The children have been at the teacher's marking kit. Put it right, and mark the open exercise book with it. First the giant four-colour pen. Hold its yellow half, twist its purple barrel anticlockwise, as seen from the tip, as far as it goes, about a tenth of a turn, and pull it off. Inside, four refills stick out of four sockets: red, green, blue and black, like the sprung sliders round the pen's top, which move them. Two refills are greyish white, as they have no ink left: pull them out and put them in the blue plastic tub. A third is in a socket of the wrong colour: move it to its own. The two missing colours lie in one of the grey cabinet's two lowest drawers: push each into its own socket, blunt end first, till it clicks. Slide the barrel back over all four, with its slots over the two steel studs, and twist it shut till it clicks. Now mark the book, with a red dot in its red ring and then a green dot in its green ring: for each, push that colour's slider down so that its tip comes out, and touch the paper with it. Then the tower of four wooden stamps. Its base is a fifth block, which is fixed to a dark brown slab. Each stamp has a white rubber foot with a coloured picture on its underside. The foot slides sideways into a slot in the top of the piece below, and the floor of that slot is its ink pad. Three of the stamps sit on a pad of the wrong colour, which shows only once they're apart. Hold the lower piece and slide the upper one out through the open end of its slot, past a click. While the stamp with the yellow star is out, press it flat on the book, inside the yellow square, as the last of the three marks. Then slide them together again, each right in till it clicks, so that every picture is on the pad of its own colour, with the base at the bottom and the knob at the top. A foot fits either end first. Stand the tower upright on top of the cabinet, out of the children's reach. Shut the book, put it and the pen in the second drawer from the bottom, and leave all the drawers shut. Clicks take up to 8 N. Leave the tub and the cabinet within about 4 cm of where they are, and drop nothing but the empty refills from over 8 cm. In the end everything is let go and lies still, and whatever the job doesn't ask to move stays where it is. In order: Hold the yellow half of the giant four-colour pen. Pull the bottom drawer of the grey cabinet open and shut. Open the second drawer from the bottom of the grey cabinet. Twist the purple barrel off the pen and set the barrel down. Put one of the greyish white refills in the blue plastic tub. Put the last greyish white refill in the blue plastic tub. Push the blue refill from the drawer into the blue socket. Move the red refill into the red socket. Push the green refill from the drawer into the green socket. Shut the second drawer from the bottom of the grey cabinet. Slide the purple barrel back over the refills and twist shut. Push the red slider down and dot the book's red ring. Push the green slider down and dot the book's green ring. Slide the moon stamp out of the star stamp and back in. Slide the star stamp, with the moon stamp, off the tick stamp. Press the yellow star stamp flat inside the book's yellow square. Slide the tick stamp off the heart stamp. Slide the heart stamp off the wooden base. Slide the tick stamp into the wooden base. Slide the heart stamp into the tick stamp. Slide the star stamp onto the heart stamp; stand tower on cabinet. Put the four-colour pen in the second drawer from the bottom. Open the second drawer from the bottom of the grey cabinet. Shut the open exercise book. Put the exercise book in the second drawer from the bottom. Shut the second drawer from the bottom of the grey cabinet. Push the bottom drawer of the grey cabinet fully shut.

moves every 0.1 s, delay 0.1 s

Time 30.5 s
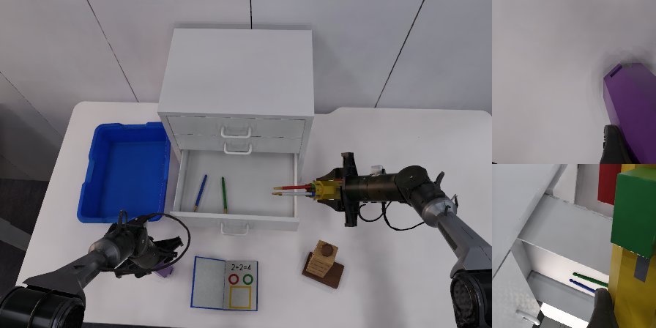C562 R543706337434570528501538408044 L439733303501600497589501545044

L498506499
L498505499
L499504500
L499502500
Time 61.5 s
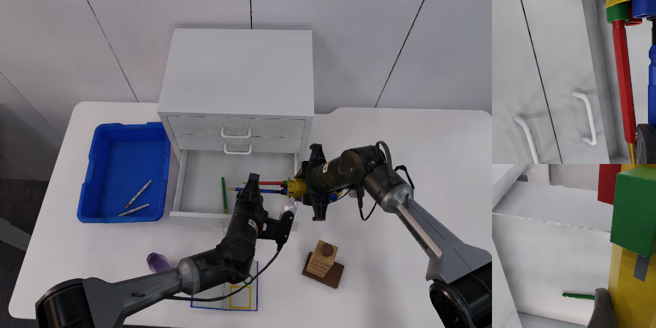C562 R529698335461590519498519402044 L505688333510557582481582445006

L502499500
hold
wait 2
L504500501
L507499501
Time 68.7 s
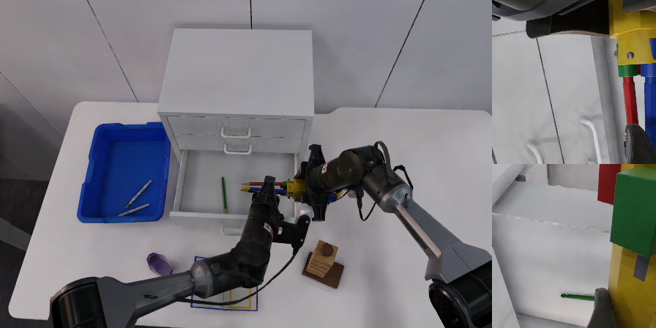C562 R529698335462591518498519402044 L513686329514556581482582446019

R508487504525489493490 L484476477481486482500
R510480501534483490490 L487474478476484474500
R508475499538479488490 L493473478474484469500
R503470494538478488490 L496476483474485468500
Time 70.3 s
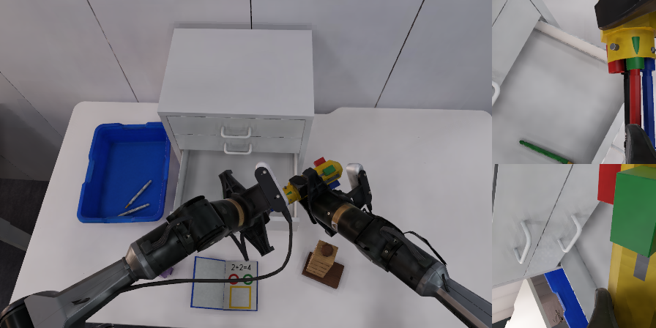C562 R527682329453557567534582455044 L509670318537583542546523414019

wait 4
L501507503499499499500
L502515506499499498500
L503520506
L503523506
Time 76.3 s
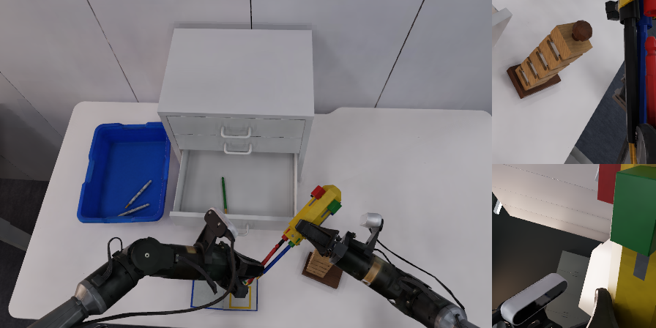C562 R525675308418494557511596526044 L505679290581559504545442432006

L502496499
L502497500
L501497500
L500498500
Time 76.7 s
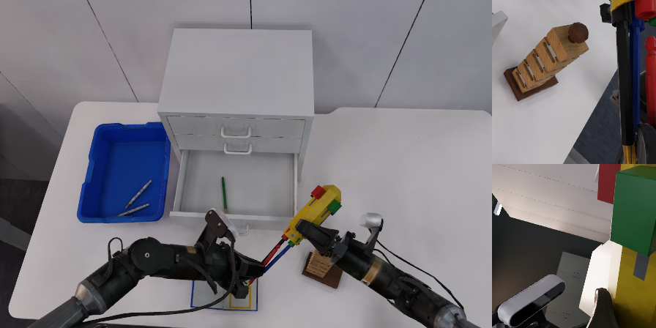C562 R525675308418494557511596526044 L506679290581558503544442432006

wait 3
L501499503
L502499507
L501500507
L501500505
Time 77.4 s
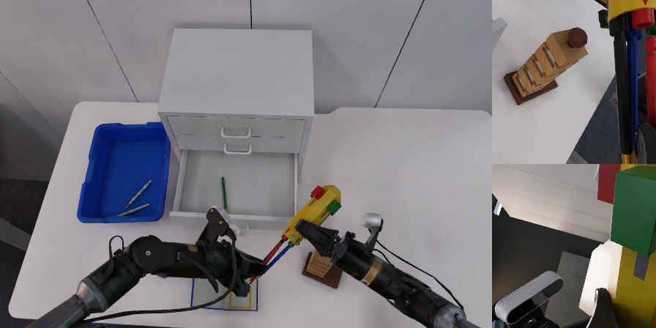C562 R525675308418494557511596526044 L506678291582557504544442431006

L500501502
hold
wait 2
L501501500
L502500499
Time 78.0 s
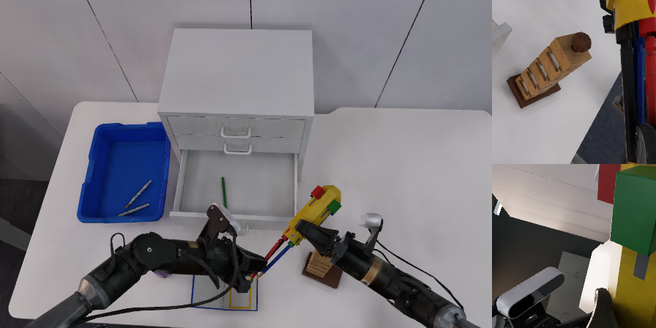C562 R525675308418494557511596526044 L507678292582558504544442432006

L502499500
L503498501
L503499502
L503499502
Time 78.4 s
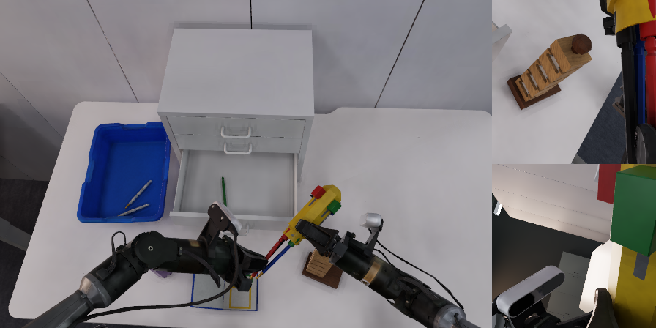C562 R525675308418494558511596525044 L507678293582558504544442432006

L502500503
L502500504
L501500503
L500499502
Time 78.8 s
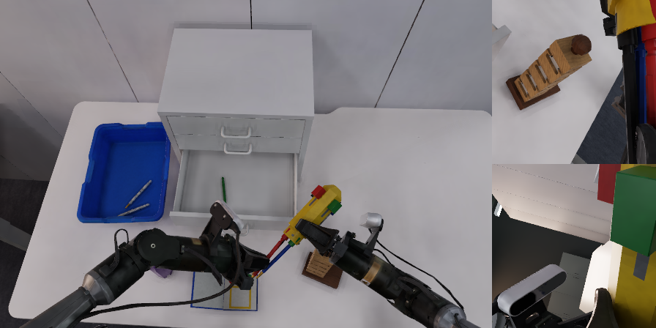C562 R525675308419494558511596525044 L508678293582558503544442432006

L500499502
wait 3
L500500502
R498502497500498499490 L501497505501499499494
R497504494500497498490 L502494509502498498494
R495507490500495497490 L502491513503496497494
R493509488500495497490 L502488516503495497494
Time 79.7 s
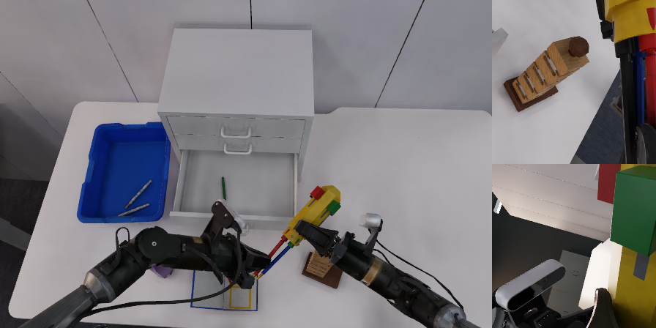C562 R525675307418494557511596526044 L508678293582557502543442431006

R493510487500494497490 L503486516503494497494
R492510486500494496490 L503485517504494496494
R494511488499495496490 L502487516504494497494
R496512491498497496490 L501489516503494497494
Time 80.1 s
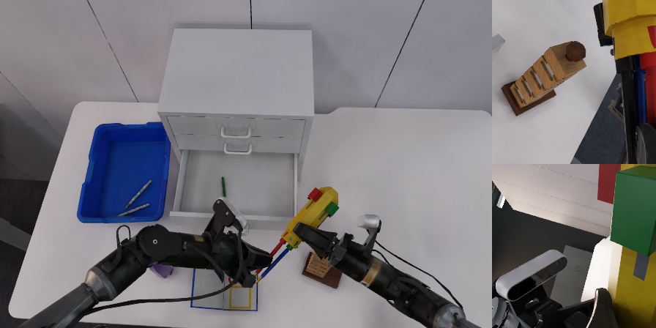C562 R524675306417493555510596527044 L509677294582557502542441431006

R501506499499500498490 L502495509501496499494
R505500507499504500490 L503502503500500501494
R505501506499503500490 L503501504
R503501504 L502500504
R502501503 L501500503
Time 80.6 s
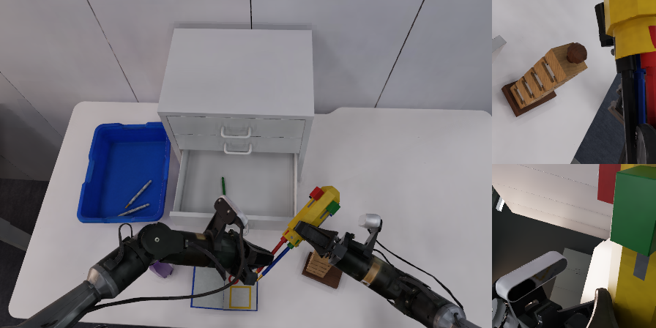C562 R525675307417493556510596527044 L510677295582557502543441431006

R501501502 L500500502
R501501502
R501501502 L500500502
R501501502
R501501502
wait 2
L500500501501499501516
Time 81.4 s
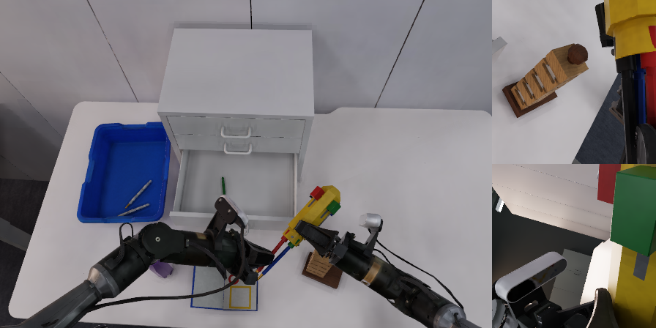C562 R525675307418493556510596527044 L510677295582557502543441431006

L500499501500499501516
L500499501500499500511
L500501497
L500501496
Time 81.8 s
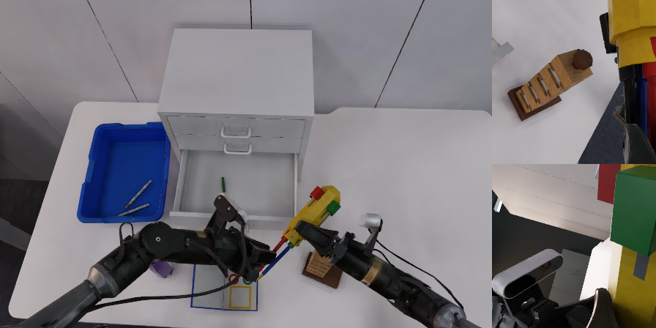C562 R525675307418494556511596526044 L510676296582557505545442432021

L500501496
L500501496
L494497497
L488494497
L479489499
L473485499499500501500
L464501518497488509500
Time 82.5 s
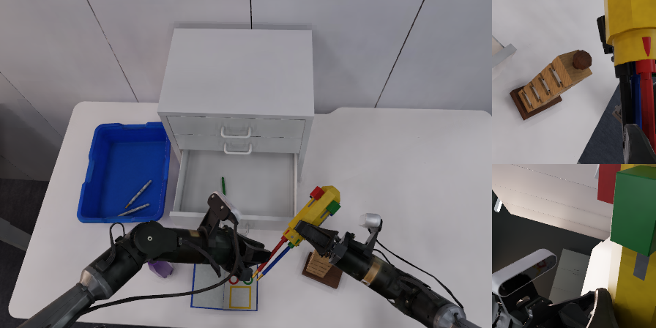C562 R525675307418494556511596526044 L506674297582557505544442431021

L457517537496476517500
L452528552496467522500
L450530562498463523500
L462538563496466526500
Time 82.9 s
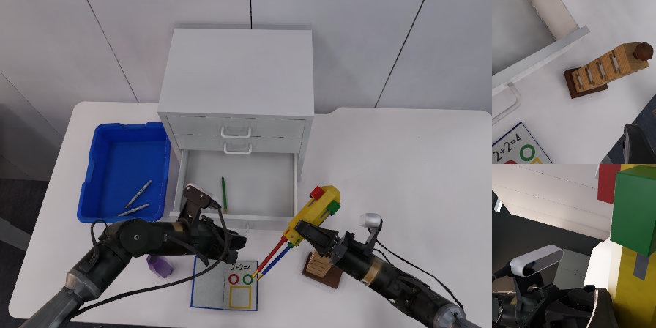C562 R525675307418494556511596526044 L493679306567571520569450447021

L475548562492469529500
L485555560490470529500
L489557558490469529500
L488555559495466526500
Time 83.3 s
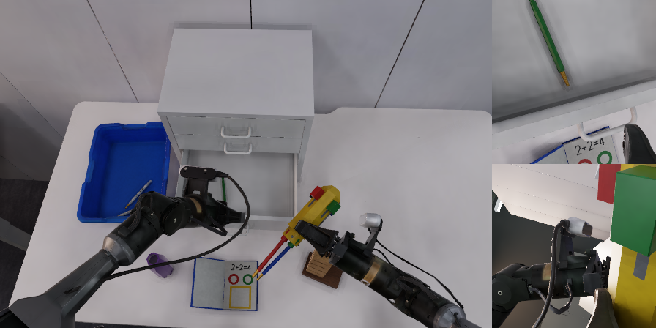C562 R525675307418494556511596526044 L485698328526592529596479483021

L484553559498464525500
L486533539501475517500
L490514520502487509500
L495501506501495504500
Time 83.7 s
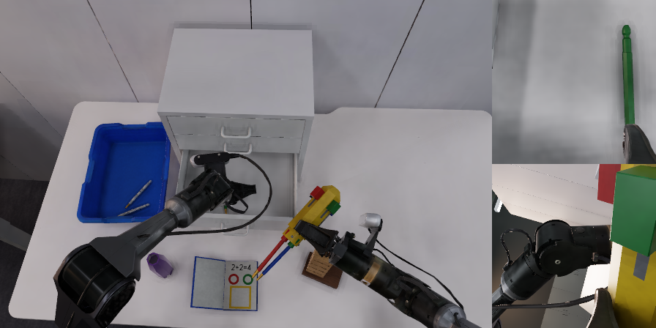C562 R525675307418494556511596526044 L482712341497595531599499511021

L498498503
L498499502
L497500502
L498500501
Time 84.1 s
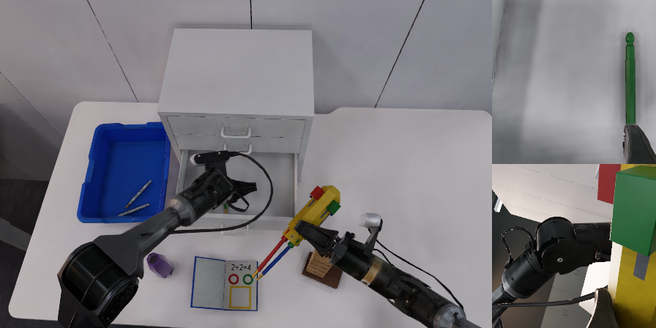C562 R525675307418494556511596526044 L482711342496595532599500514021

hold
hold
hold
hold
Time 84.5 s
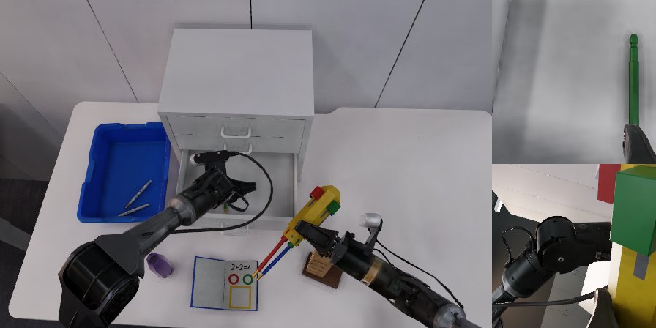C562 R525675307418494556511596526044 L482711342495595532599501514021

L500509503500502499500
L499519506500503500500
L498527509
L498531510
L497527509
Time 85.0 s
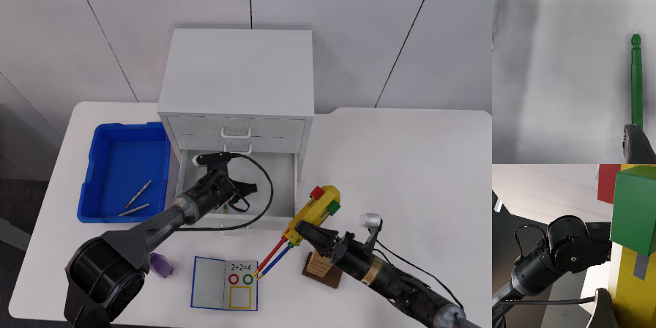C562 R525675307418494556511596526044 L482717344494595531599502513021

L497522508
L498513505
L498507503
L498504501
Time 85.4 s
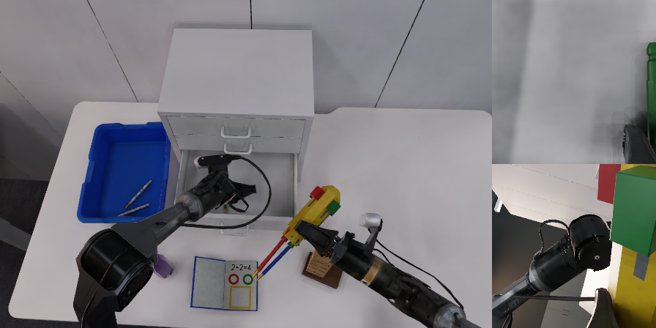C562 R525675307418494556511596526044 L481723346494595531599502512021

L498503500
L498503500
L498503500
L498502500
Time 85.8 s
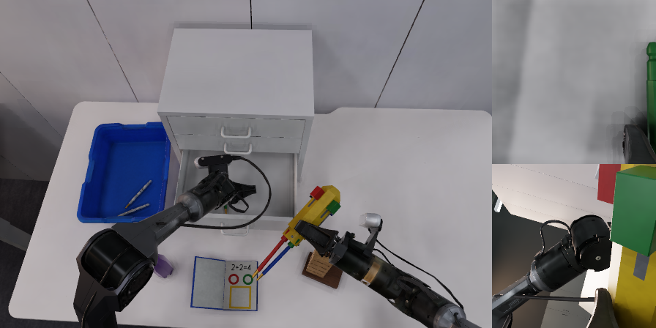C562 R525675307418494556511596526044 L481723346494595531599502511021

hold
hold
hold
L501499500501500499479
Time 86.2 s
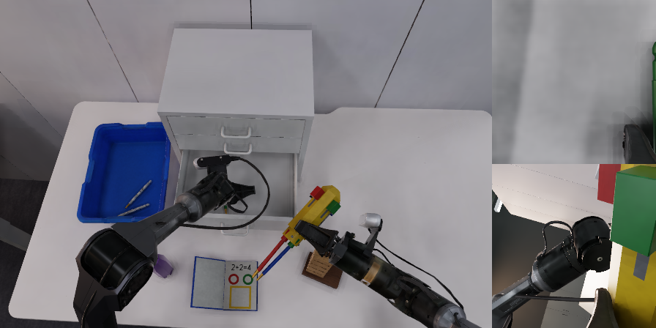C562 R525675307418494556511596526044 L481724346495595531599502512021

L501499500501500499479
L500499500500500500492
L500499500500500500495
L500499500500500500495
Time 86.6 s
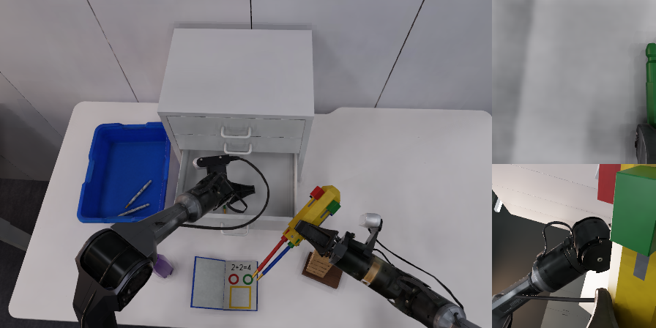C562 R525675307418494556511596526044 L481724346495595532599501512006

L500499500500500500494
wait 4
L500493499
L500485499
R499500501499501500490 L498473500501502501494
R498500503498501500490 L497463501502503501494
R493501515491504499490 L488446502510511505494
R487503525484507498490 L479434502518519509494
